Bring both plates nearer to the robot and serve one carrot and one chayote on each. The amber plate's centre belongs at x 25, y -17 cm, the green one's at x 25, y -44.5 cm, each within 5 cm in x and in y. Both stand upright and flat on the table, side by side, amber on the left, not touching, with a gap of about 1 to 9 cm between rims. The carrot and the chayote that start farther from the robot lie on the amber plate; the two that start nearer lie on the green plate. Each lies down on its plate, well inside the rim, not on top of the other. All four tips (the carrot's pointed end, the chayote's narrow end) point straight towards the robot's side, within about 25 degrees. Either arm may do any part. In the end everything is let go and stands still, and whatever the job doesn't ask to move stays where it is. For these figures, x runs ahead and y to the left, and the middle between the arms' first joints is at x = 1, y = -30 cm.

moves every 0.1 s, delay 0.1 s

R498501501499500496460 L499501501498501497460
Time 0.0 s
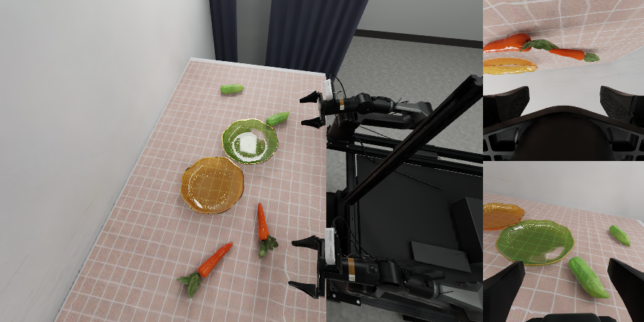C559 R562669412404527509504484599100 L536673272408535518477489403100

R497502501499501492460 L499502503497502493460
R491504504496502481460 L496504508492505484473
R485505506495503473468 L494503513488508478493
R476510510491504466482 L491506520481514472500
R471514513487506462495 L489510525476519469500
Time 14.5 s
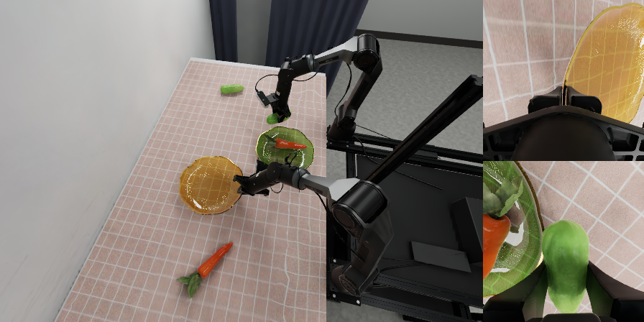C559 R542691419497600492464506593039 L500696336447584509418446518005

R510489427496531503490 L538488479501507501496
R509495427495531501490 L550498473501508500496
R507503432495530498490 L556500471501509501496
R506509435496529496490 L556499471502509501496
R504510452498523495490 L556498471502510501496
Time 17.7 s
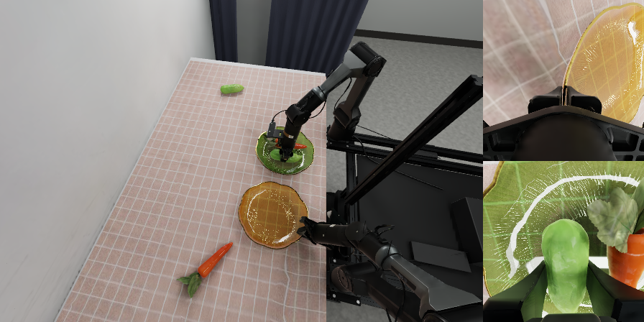C559 R546701377494599490521511597045 L552700299452584525431447549005

R507506501 L500505503500500499524
R507498502 L500504501500500499516
R508491503 L501504500
R508477507501501497522 L506496498
R505465510501501498522 L510490495
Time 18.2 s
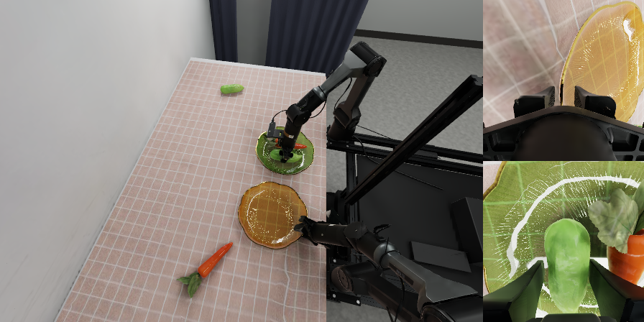C559 R546700377494599490520511597057 L552701300452584527432445549027

R497469523500502499510 L516476489498500499531
R489478536500503499500 L518464486497498499531
R480488552501504500500 L502467485492492500517
R474491561500504500500 L485475484488486501500
R470493566500503501500 L459481485483481502500
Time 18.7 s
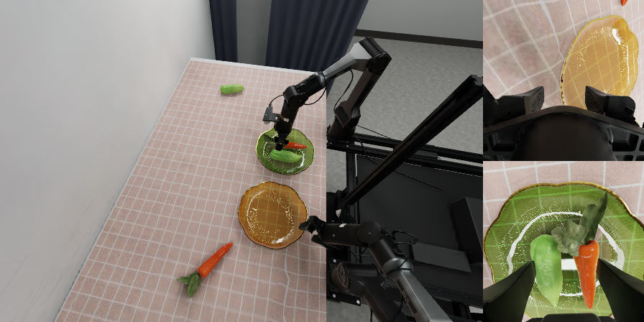C559 R539689390491599491525511596072 L555691296451585521430448548058

R469496568500501501500 L440484484479479501500
R470498567500498501500 L427488483477484498500
R470499566500496502500 L420491483477489495500
R469499565500494503500 L418497484479498492500
R468500565501492504500 L416501485482504491500
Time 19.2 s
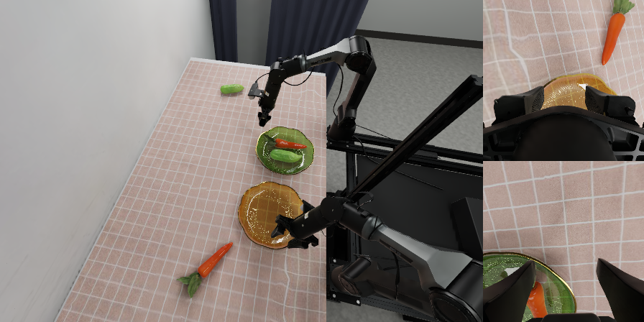C559 R524687420485599493525510596072 L529685288452586480417463542058

R467501565502490504500 L416506485484511491500
R467501565503488505500 L416509485485515490500
R467502564504487506500 L421513485487518491500
R467502564505486506500 L425515486488520491500
R467503564507484507500 L444514490491517493500
